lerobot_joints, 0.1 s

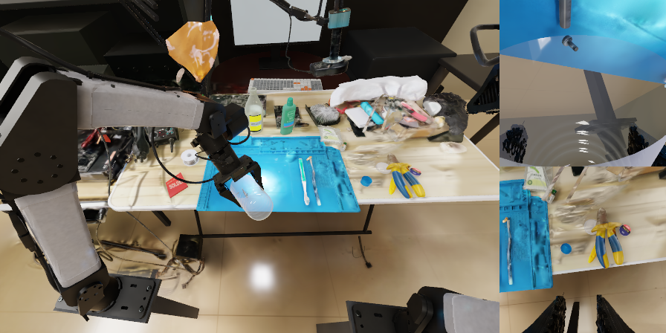R joints -14 78 100 -83 -6 -12, 283 -359 313, 48 -1 -87, -2 -100 0, 23. L joints -34 114 80 -56 39 -68, 238 17 71, -37 -52 -77, 60 -77 23, 68. Camera -23 -31 511, 62 10 -78, 10 -99 -5
{"right_j1.pos": -14.1, "right_j2.pos": 77.8, "right_j3.pos": 100.0, "right_j4.pos": -83.4, "right_j5.pos": -5.8, "right_j6.pos": -11.9, "right_grip.pos": 24, "left_j1.pos": -34.4, "left_j2.pos": 113.7, "left_j3.pos": 79.7, "left_j4.pos": -56.0, "left_j5.pos": 39.5, "left_j6.pos": -68.4, "left_grip.pos": 73}

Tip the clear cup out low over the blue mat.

{"right_j1.pos": -14.1, "right_j2.pos": 77.8, "right_j3.pos": 100.0, "right_j4.pos": -83.4, "right_j5.pos": -5.8, "right_j6.pos": -11.9, "right_grip.pos": 25, "left_j1.pos": -33.9, "left_j2.pos": 115.8, "left_j3.pos": 80.8, "left_j4.pos": -59.7, "left_j5.pos": 44.0, "left_j6.pos": -66.9, "left_grip.pos": 68}
